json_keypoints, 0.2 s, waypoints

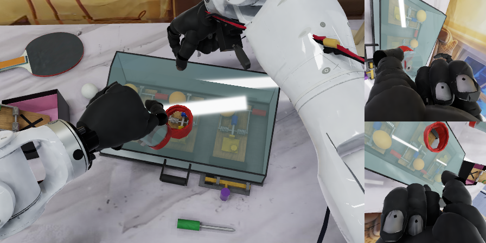R 570 21 184, -54 35 -77, -82 0 57, 36, tips -60 -108 191, -48 -154 203, -50 -116 104, -25 -109 113, -14 -107 107. L 432 103 212, 45 -5 -89, 64 -68 36, 46, tips -30 107 213, -15 158 214, -23 116 122, -2 109 119, 11 106 111. Camera 158 -5 698, 47 4 -88, 2 -100 -4
{"right": {"points": [634.9, -20.7, 276.0, 593.3, 20.8, 167.7, 547.5, 20.6, 199.6], "thumb": [-59.8, -107.6, 191.3], "index": [-48.5, -153.5, 203.1], "middle": [-49.6, -115.7, 103.7], "ring": [-25.3, -108.5, 112.9], "little": [-14.1, -106.5, 107.5]}, "left": {"points": [377.4, 109.0, 318.6, 453.0, 80.8, 223.8, 410.5, 125.9, 199.8], "thumb": [-29.8, 107.3, 212.6], "index": [-15.0, 157.6, 214.3], "middle": [-23.3, 116.2, 121.6], "ring": [-2.4, 109.4, 119.2], "little": [11.1, 106.1, 111.3]}}

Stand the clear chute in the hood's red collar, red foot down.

{"right": {"points": [634.9, -20.7, 276.1, 595.0, 20.8, 166.7, 545.9, 20.6, 200.8], "thumb": [-59.6, -107.7, 191.2], "index": [-48.2, -153.1, 202.9], "middle": [-49.8, -115.8, 103.6], "ring": [-25.4, -108.6, 112.7]}, "left": {"points": [386.9, 86.4, 320.8, 462.5, 64.8, 225.9, 432.2, 108.5, 208.4], "thumb": [-30.7, 106.6, 212.7], "index": [-15.0, 157.7, 214.4], "little": [11.2, 106.1, 111.4]}}
